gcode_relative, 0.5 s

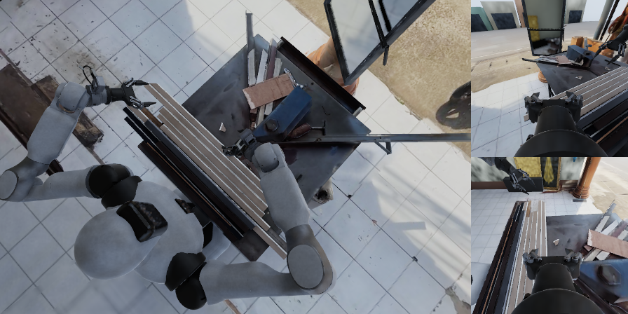R 406 106 135, -1 61 -79, 100 1 0, 90. L 290 466 155, 75 -27 -60, -35 -94 -1, 90. Camera 222 -126 1219, 13 15 -98, 74 -67 0

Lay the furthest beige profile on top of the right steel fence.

T1 G91 G1 X-17.0 Y25.9 Z-21.1 A-3.3 B0.0 C2.5 S89.8
